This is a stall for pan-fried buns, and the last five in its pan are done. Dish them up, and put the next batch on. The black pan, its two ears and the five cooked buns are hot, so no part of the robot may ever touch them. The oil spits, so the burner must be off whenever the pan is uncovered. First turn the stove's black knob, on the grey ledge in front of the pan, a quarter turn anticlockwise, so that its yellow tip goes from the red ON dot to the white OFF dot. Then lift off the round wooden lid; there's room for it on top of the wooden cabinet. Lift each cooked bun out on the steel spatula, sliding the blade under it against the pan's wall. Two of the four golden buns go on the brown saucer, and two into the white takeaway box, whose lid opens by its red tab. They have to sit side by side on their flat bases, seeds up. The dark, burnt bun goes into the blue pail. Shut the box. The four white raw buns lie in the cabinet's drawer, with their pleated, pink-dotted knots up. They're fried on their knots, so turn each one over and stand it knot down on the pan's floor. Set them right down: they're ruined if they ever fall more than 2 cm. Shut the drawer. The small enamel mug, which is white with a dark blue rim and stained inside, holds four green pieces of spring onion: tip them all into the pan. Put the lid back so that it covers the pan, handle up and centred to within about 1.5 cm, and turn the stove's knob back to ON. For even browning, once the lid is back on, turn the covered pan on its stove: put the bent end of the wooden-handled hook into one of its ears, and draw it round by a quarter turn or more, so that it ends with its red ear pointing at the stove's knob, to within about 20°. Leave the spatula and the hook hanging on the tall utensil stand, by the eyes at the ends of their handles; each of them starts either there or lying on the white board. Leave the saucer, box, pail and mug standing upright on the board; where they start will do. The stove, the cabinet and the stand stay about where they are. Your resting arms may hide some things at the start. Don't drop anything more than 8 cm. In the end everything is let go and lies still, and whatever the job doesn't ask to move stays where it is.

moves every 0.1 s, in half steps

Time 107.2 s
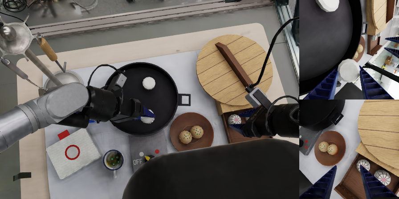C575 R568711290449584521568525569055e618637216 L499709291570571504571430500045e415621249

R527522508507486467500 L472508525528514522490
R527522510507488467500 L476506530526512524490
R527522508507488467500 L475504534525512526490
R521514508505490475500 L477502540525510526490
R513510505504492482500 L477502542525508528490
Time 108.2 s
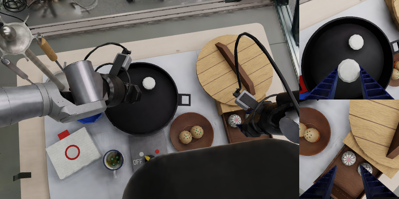C575 R575717292474594521564500577055e618637221 L485711313532589532592479468045e423605262

L494500519512502513490e493540484
L496500520512502513490
L498498520510504512490
L498498518508502510490e504528493
L497498516509502508490e499536485
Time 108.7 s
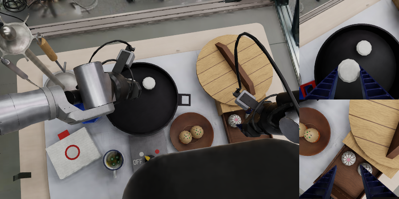C575 R575717292474594521564500577055e618637221 L483711318522589540593493465045e423612260

L500500510505500505490
L502498511505500505490
L502498513505502505490e502526490
L497498514507502506490e499532484
L498500508
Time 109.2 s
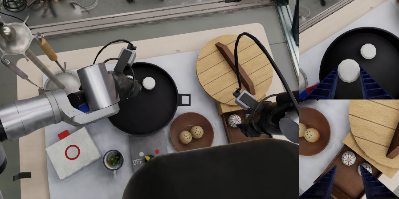C575 R575717292474594521564500577055e618637221 L482711321517588544593500464045e423618257

hold
L504498501
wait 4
R498508500 L502518500
R498516502 L502534500
R495534503 L496556499
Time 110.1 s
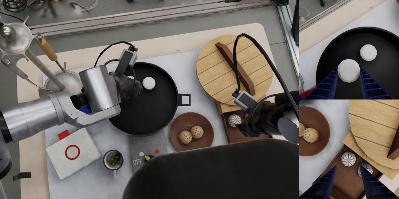C575 R575719293474594522564500577055e617638221 L483715322518587545593499464045e425621257

R493546505 L494566499e521560476
R491552502 L493552496e517556475
R491552504 L495530497
R495540503 L495510503502498502514
R496528501 L498504502500500502512
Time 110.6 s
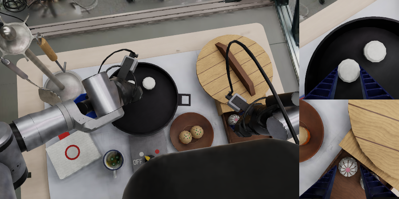C575 R573730294474594521564500577055e613642223 L482724321518588545593500464050e427629253

R498514500500500500460 L498502500500500500510
R498504502502500500460 Le500512492
R498502500500500500460 L496478497e488504489
R498502498500500502460 L498454491
R501484496500500502460 L500436488497496495507
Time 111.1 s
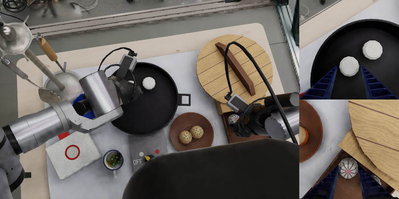C575 R573731294474594522564500577044e613642223 L482718320518588544593499465057e425629252

R505466495 L506432483492494490507
R503444495499502504490 L518452483485490483500
R500432492499504506490 L526476485482486478500e496508491
R500456498 L514492493489490485500e500518488
R486472497497504514490 L515496489487488485500
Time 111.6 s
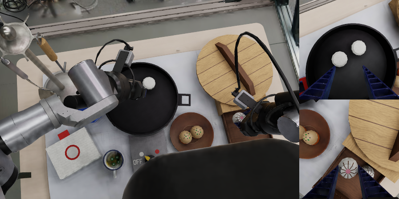C575 R573719292470593521565504576044e617638221 L487710316527589535595481474062e422627251

R473474494494508527490 L522494484480484478500
R474472499494512531490 L528490483477482473500
R472478498492514531490 L524490484479482475500
R467478499491514533490 L526490483479484475500
R466478497493514535490 L528492481477484475500
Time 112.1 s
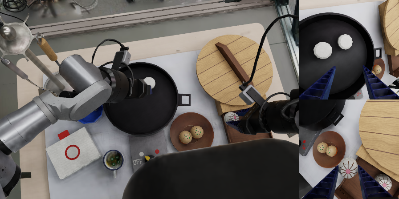C575 R564712292446582519567528568044e617638219 L494707311544587522590456494062e422629250

R470478498493516533490 L526492483477482475500
R470478498491516533490 L526492483479482475500
R467478499491514533490 L526492483479482475500
R468478497491514533490 L528492483477482473500
R468478497491514533490 L526492483477482473500
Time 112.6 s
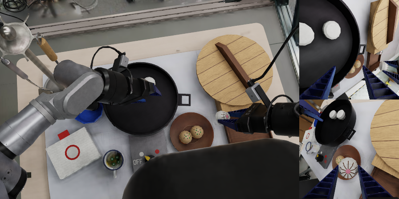C575 R554705291426564522563553558044e613641216 L502704306561578513576437518062e423633247

R468478497491514533490 L524494482477482475500
R468478497493514535490 L526492483477482475500
R466478497493514535490 L526492481477482475500
R468480497491514533490 L526494481477482475500
R468478497491514533490 L528492481477482475500
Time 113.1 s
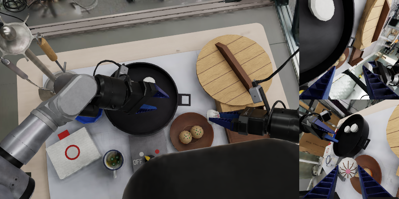C575 R545699290413541527549573547044e607646213 L510701301577564509555428543062e425638242

R468478497491514535490 L526492481477482475500
R468478497491514535490 L526492481477482473500
R468478497491514533490 L526494481477482473500
R467476499491512533490 L526494483477482475500
R474482499492510527490 L528492483477484475500
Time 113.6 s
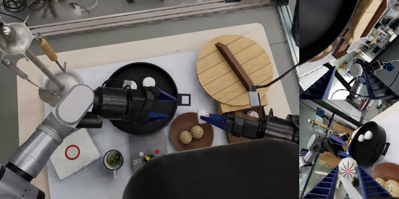C575 R537693290408516535529588537044e599650210 L518698296588545511529429564062e428645235

R482488500496508520490 L528492481477484475500
R492494500498504510490 L526492481477482475500
L524494482478484477500
L515496489487490485500
L512498490488492487500
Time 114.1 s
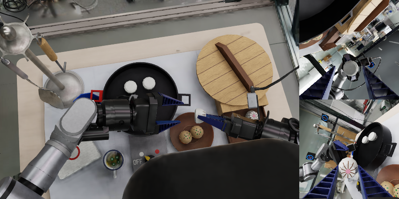C575 R535692290408511536525590535044e596651210 L524696292594530516507437578062e432651228

L512496492488490487500
L514498491488492487500
L510496492492494490500
L507498493493496493500
L507498495493494493500
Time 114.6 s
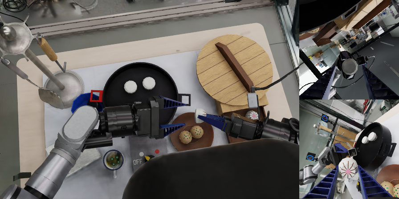C575 R535692290408511537525590535044e596651210 L527695291595523519497443582062e434653225

L509496494492494490500
L510498492491494492500
L505500495495498495500
hold
hold
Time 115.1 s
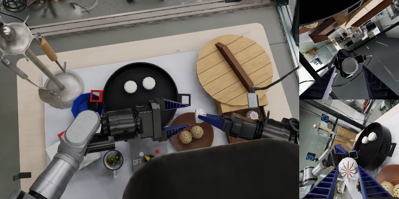C575 R535692290408511537525590535044e596651210 L528695290596519521492447585062e436654223

hold
hold
L510498500
L520496500
L541490498
L554486497
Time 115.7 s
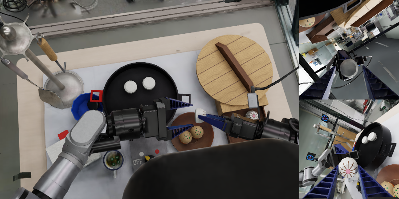C575 R535692290408511537525590535044e596651210 L533694290596519522491448585062e438655223

L548486496
L534492495
L517496497500500500460
L509498498500500500460e493496505
L502500498500500500460e491496506
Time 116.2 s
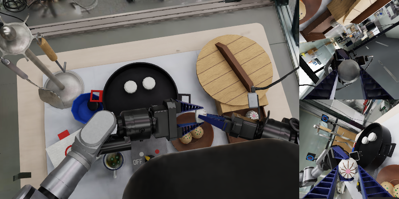C575 R535691290408511537525591535044e596651210 L539692290596519522491448585045e440655224

L501500496502502502460
L500500498502500502460
L500500498500500500460
hold
hold
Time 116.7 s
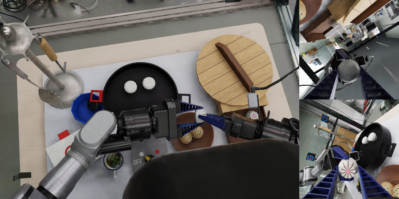C575 R535691290408511537525590535044e596651210 L539692290596519522491447584045e439655225

R498500498500500500514
R500500500500500500512
R500500500500500500511
hold
hold
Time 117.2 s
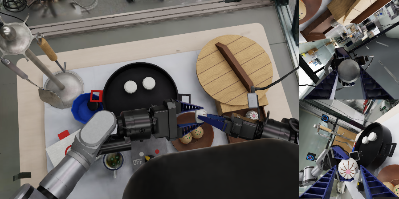C575 R535691290408511537524591535055e597651210 L539692290596519522491447585045e439655225

hold
R525494499 L490502498
R549488498 L482504498
R567498502500500488500 L471508502505504505490
R567508502501496478500 L466510505511508508490
R556516503502494470500 L471512512520514514490
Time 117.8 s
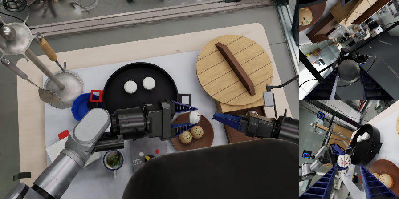C575 R547692290408520535533588535055e603648210 L534694289596521518497443582045e437653226

R548522506503492466500 L479512514525518517490
R542524506503492464500 L483510515527518520490
R544524507503492464500 L483512511527518520490
R542524505501492464500 L484512509529520520490
R542524506502492462500 L483512511527520520490
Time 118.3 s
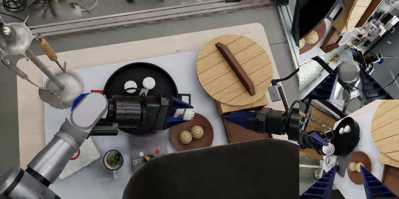C575 R559699291418549529557572540055e612641212 L530696292594534509521426565045e435649235

R542524506503490464500 L483512511527520520490
R542524505503490464500 L483512513527520520490
R542524506501492464500 L483510511527520520490
R540522506501490464500 L483510513526520522490
R540524506503490464500 L483510511527520520490
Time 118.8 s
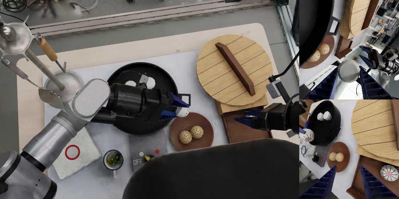C575 R571706293437573524574549545055e619635216 L526699295587549502544420541045e434644242

R539522508503490464500 L485508511529522518490
R538522506503490464500 L484510509529520520490
R539522508503490464500 L485508511527520520490
R537524508501490465500 L485508511527520520490e492472527
R537522508501490464500 L485508511527520520490e491472525
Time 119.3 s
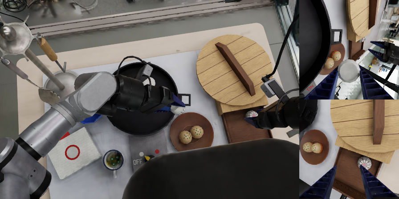C575 R582712295463590522583522552055e622632221 L522702298578563501562423512045e432638248

R538522506501490464500 L483508511529522520490
R538522506503490466500 L485508511527522518490
R530518504501492474500 L485508513527520518490
R520512502500494480500 L485508511529520520490
R510506502500496490500 L485506511529520520490
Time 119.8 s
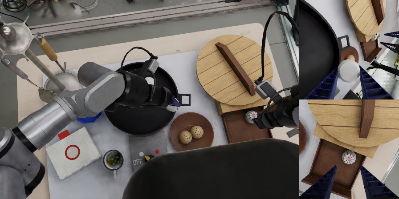C575 R590717296485597521582501557055e622632225 L518705300566575505574436481045e431633252

L485506511527520518490
L485508511527520518490
L485508511527522520490
L486506509527522520490
L485506511527520518490
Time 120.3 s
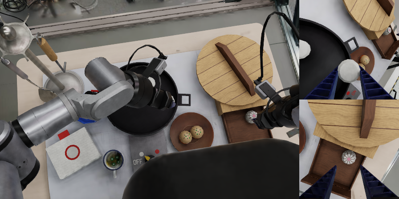C575 R590717296485597521582500558055e622632225 L514707303554583513578457454045e431630255

L485508511527520518490
L485508511527520520490
L485508511527520520490
L488506508523520517490
L491504504516512509490
